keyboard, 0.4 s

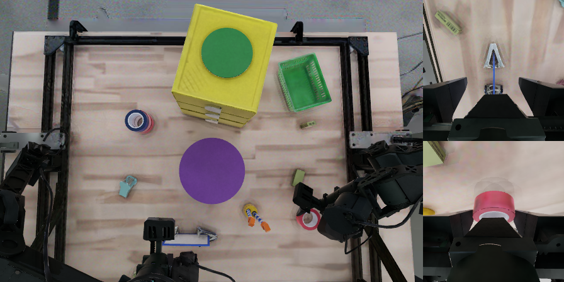R 285 657 -165, -31 80 -52, 86 0 -51, 58. L -105 572 -220, -1 100 0, 2 0 100, 78. Camera 699, 2 100 8, 100 -2 0

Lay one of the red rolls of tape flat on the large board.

R> r8 x12
